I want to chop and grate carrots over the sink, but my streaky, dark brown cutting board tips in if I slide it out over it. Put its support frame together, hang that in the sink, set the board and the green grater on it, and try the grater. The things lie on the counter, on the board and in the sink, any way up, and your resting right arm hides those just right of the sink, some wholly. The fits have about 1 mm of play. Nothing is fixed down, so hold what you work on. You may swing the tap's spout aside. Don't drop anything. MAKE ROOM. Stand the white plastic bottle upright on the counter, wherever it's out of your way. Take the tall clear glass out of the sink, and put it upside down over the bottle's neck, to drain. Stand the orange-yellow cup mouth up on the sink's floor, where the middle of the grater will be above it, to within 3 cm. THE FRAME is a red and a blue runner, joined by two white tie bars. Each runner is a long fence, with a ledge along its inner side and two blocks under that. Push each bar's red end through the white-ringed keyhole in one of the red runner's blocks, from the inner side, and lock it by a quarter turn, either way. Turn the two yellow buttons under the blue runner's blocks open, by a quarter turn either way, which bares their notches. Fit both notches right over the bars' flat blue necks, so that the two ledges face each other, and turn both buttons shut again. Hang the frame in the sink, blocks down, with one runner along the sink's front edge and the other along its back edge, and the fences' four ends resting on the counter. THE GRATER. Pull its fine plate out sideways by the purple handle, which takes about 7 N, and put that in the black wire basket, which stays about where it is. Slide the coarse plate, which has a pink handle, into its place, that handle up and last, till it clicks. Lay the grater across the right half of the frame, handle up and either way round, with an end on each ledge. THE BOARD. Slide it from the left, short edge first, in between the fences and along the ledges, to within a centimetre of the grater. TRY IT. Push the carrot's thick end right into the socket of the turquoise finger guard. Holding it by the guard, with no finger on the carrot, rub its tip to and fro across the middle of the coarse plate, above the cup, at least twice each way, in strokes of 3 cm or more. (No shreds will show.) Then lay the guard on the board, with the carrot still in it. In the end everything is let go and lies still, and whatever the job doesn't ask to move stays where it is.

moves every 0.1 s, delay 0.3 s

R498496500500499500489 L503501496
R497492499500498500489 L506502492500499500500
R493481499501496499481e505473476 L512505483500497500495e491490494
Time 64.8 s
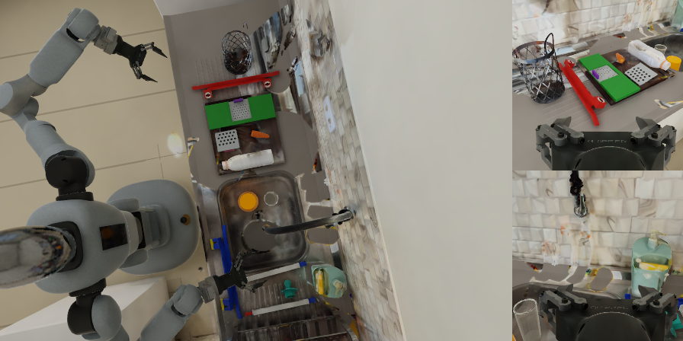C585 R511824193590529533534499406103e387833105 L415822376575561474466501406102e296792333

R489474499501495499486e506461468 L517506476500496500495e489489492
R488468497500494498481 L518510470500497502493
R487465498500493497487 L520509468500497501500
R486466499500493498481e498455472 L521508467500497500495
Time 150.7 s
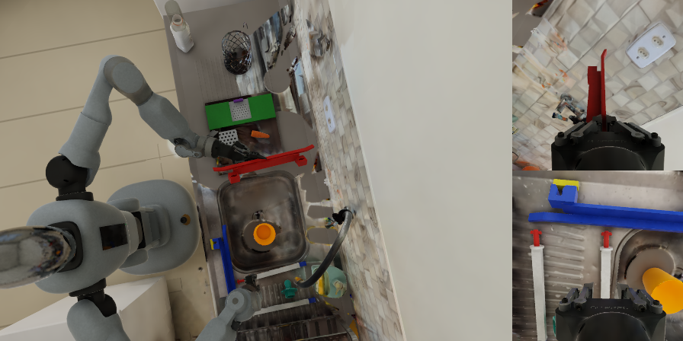C585 R502848175518598504475500597037e435752103 L511801287595477477500430571007e396753349

hold
hold
hold
hold
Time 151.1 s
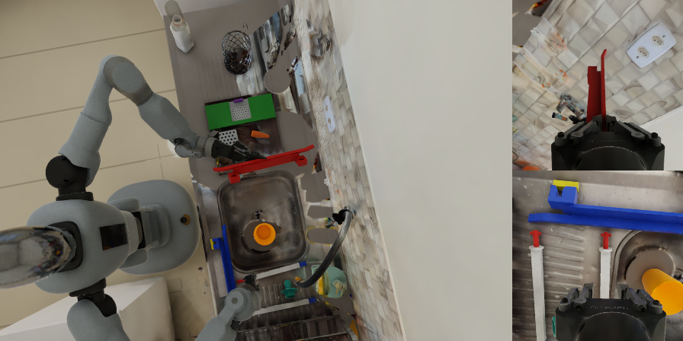C585 R501848175517598504474500597037e435752103 L511801287595477477500430571007e396753349

R500506500
R500512501
R499518501
R500518501
R501515500e504496505
R502512500e504492506
R505509497
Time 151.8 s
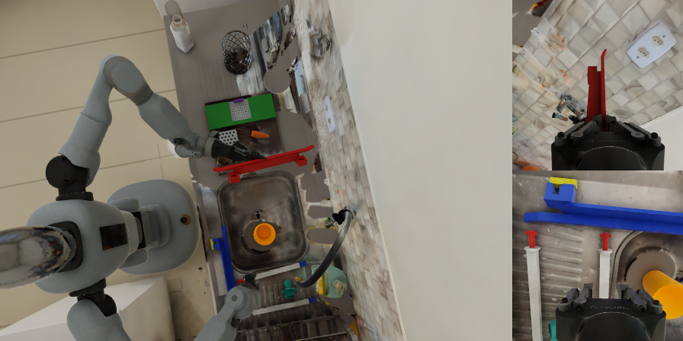C585 R501853176518598504473501596037e436753104 L511801287595477477500430571007e396753349

R506508498
R505508498
R503506498e502492505
R504505498e502489506
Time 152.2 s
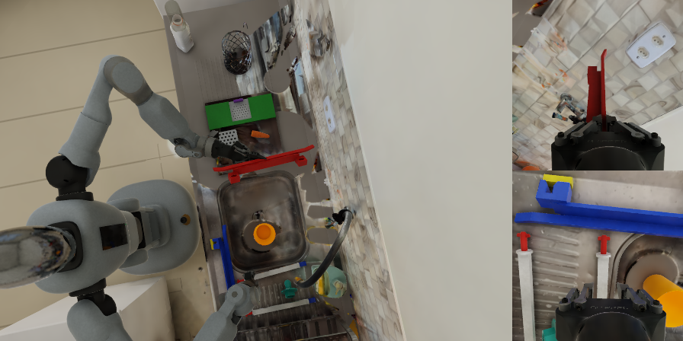C585 R501857177517598504473501596037e438752105 L511801287595477477500430571007e396753349

R506504497
R506504498
R504502498500501500463
R503501498500500500463e500495502
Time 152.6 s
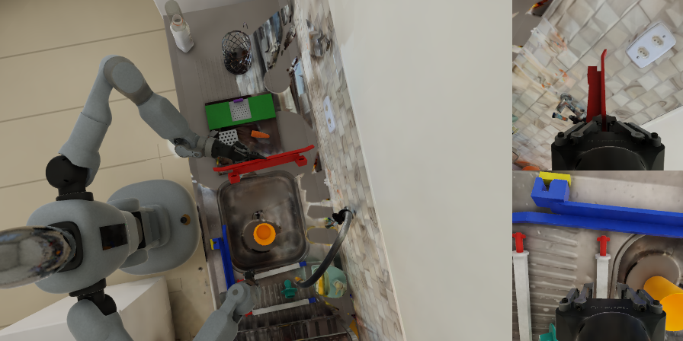C585 R501860177517598504473500596037e439750107 L511801287595477477500430571007e396753349

R503501498501500500474e500495502
R503500498500501500483
R503500498500501499483
R502500499500501499483
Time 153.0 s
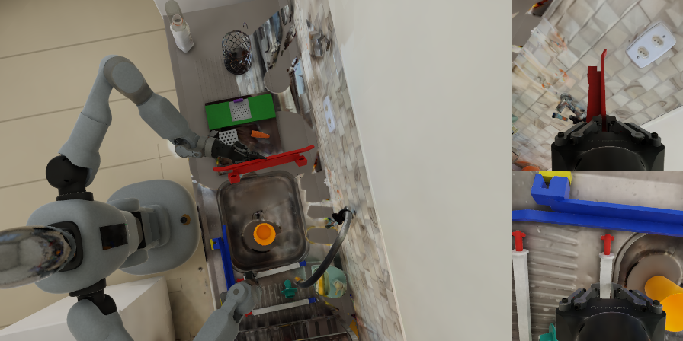C585 R501861177517598505472500596018e439750108 L511801287595477477500430571007e396753349

R501501499
hold
hold
hold
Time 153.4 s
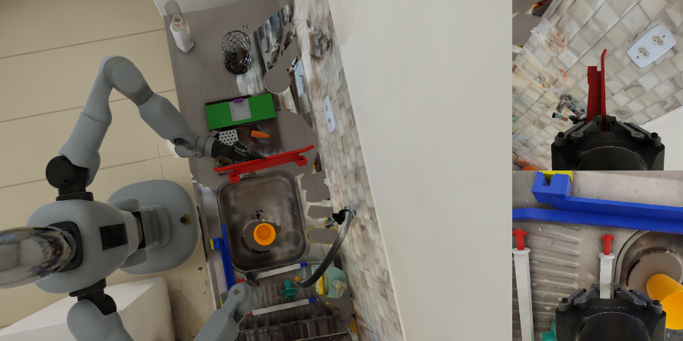C585 R503861176518598504474501596018e439749108 L511801287595477477500430571007e396753349

hold
R500496500
R500491500
R499482503500501501490
R499476506501503502490e499479508
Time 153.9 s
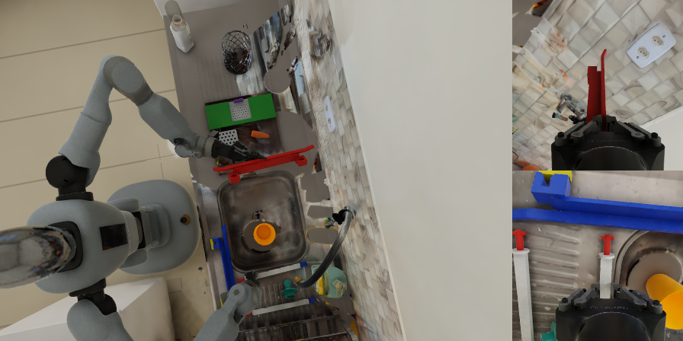C585 R502861176518598505474500597018e439748108 L511801287595477477500430571007e396753349

R499475515501507504490e504474517
R499476519501511505490
R499479524501514506490
R498481526501515508490
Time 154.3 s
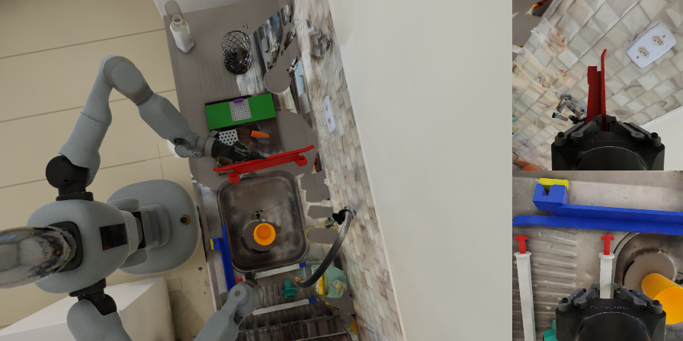C585 R500854179512599505480497598018e440743111 L511801287595477477500430571007e396753349

R499482528501515508490
R500481528501516508490
R498481528501516508490
R498481528502516508490
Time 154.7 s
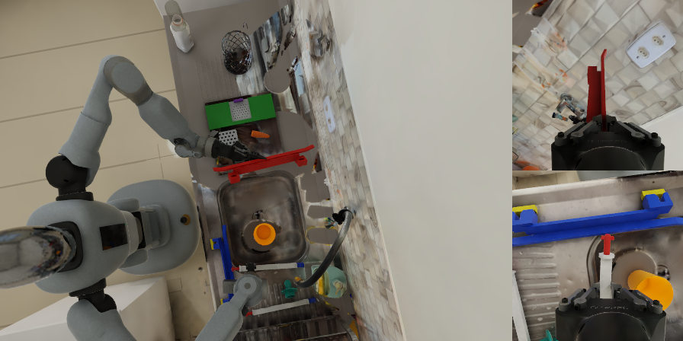C585 R497848188502600506499494600018e443737120 L511801287595477477500430571007e396753349

R498481528502516508490e508499517
R498482528502516508490e508500517
R496483530502516508490
R496483529502516509490
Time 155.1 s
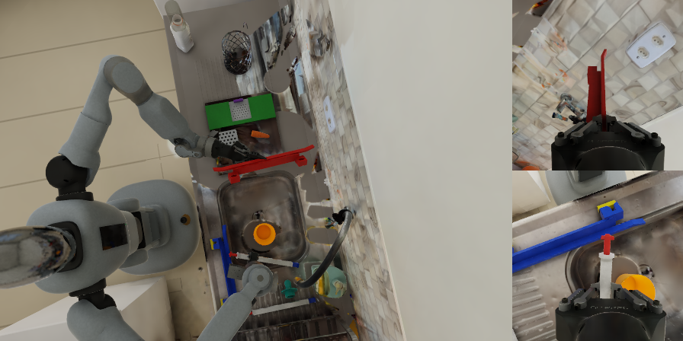C585 R495840200489599509526494596018e448733130 L511801287595477477500430571007e396753349

R496482530502516509490
R496483529502516509490
R495483530502516509490
R495483529502516509490e502493517
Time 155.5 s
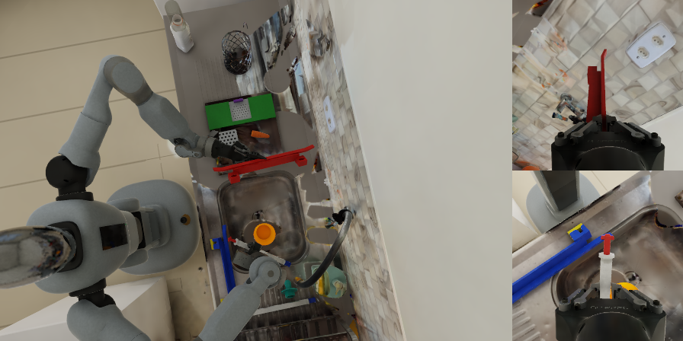C585 R492835211480597515546496589018e450733136 L511801287595477477500430571007e396753349

R495483529502515508490e501492517
R496483527501516508490
R495482529502516509490
R494482529502516509490
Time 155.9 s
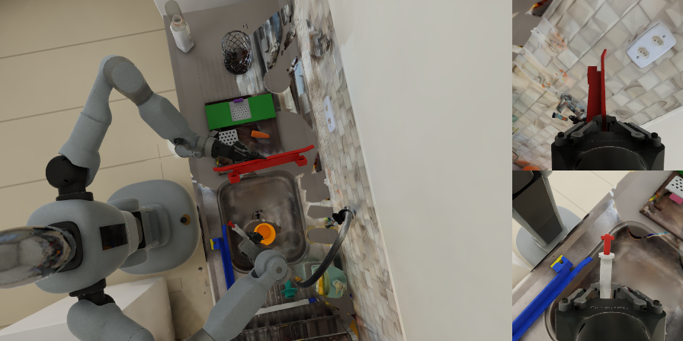C585 R489828224470592525568502573018e452732142 L511801287595477477500430571007e396753349

R493483529502516509490
R493483530503515509490
R494484529503514509490
R495486525502513507490
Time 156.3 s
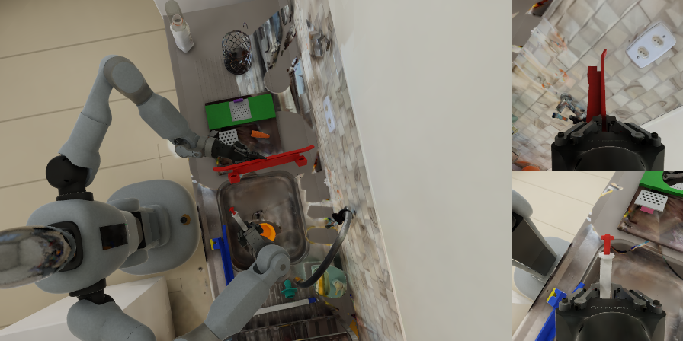C585 R487822233466588534581510557018e453732145 L511801287595477477500430571007e396753349

R496489519501510505490
R495490515501507505490
R494491514501506504490
R495493513501505503490
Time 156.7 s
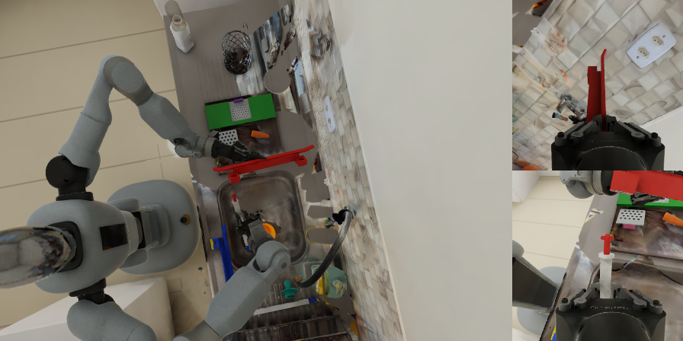C585 R485817244464582544590519538018e453732146 L511801287595477477500430571007e396753349

R494494510501504503490
R494495509501503503490
R495496507
R496496506501502502490e497493504
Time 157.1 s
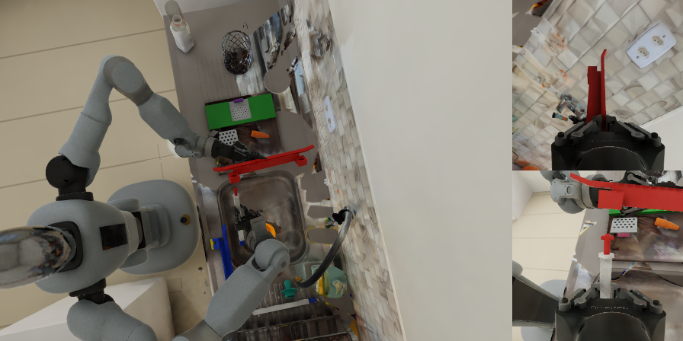C585 R485814248464580548592523531018e453732147 L511801287595477477500430571007e396753349

R496495508501503502490e497492504
R496496506500503501490
R495497505
R495498503
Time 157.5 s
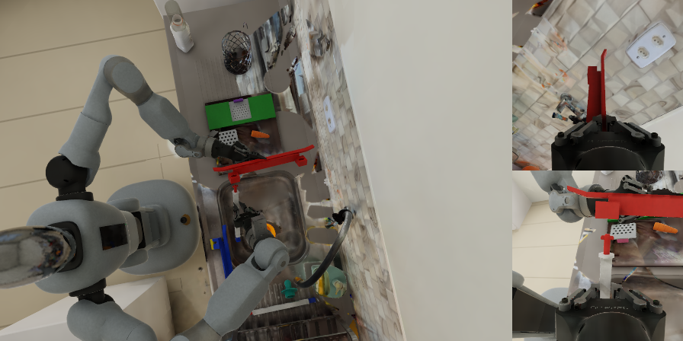C585 R484813251464578551593525527018e453731147 L511801287595477477500430571007e396753349

R497498502
R497498502
R497498502
R497499501
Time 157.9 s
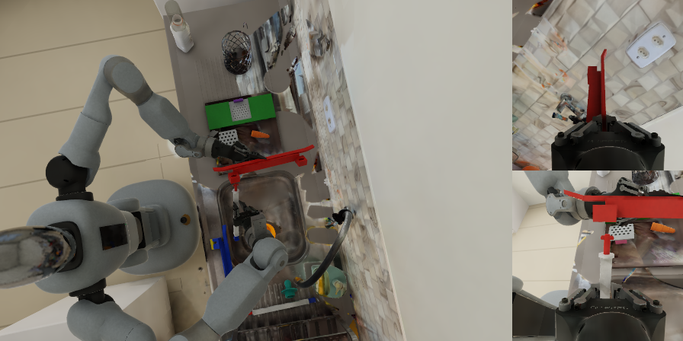C585 R483812252464578551593526525018e453730148 L511801287595477477500430571007e396753349

R498499500
hold
hold
hold
hold
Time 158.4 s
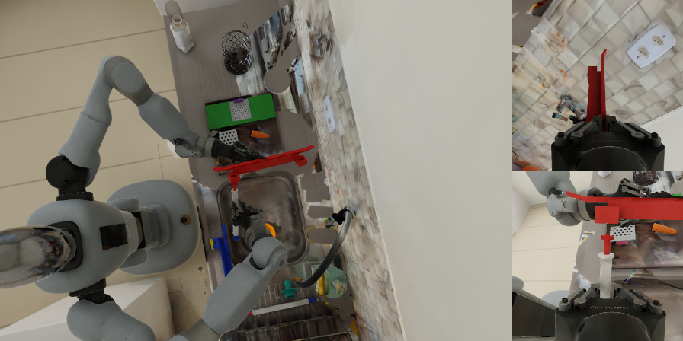C585 R483812252464578551593526526018e453730148 L511801287595477477500430571007e396753349

R500498501
R500496502499499500490
R500494503
R503493503499499499490
R505493503e498493510
R505493505e498493510
R505495504
R505495504
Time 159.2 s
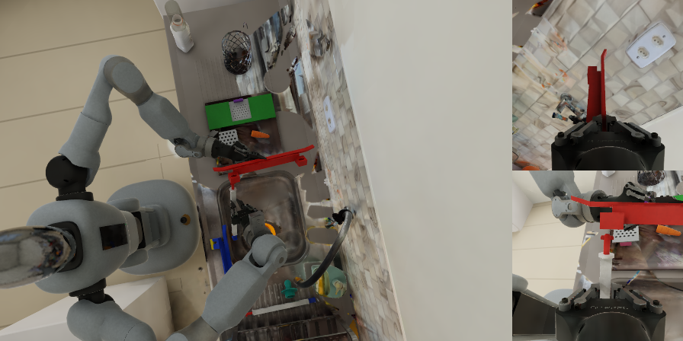C585 R481810253462578550592527527018e452729150 L511801287595477477500430571007e396753350

R504494505
R504494506
R504492507
R504491508
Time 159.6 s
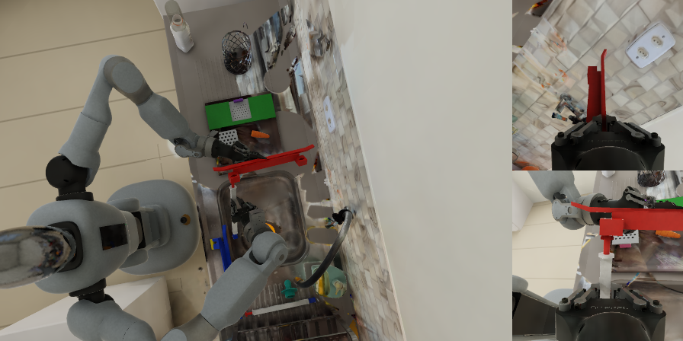C585 R481809255462579549592527527018e452727152 L511801288595477477500430571007e396753350

R504490509 L500500498
R500500500500500500490 L500500497
R500500500 L500501496
L500501495
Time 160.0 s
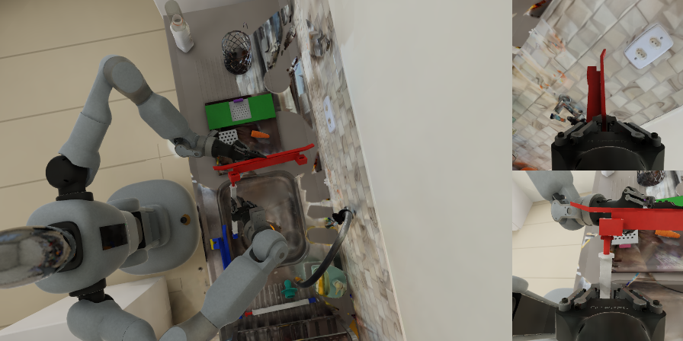C585 R482808256462579548592527527018e452727153 L511800288595477478499430572007e396753350

R501499501 L500500497
R501499501 L500500497
R501498502 L500501498
R501498502 L500501498
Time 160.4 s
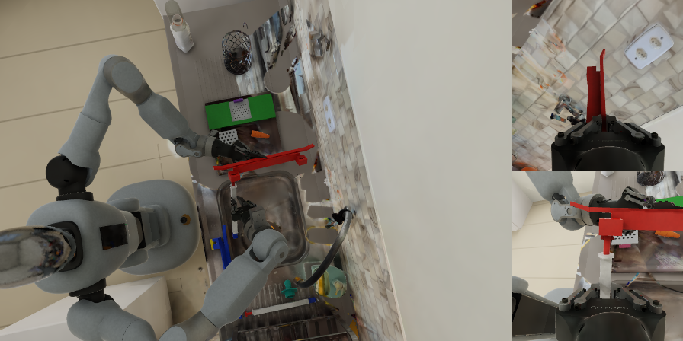C585 R482808255462579548592528527018e452727154 L511800288595477478500430572007e396753350

R500499501
R500499501
R502501499
R502503496
R502504494
R503505493501500499490
R503506493
R502507492 L500499502
R501507494 L500499502
